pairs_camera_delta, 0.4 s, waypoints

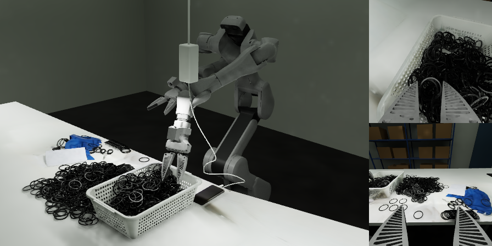R -150 -69 2123, -62 60 -51, -74 -21 64, 119. L -53 227 1577, -19 97 -17, -93 -12 35, 55. Camera 879, 0 -94 -34

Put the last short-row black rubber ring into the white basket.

L: position x=-16 y=-52 z=+29 rotation rx=+0.4 ry=+1.2 rz=+0.4 grip=+12
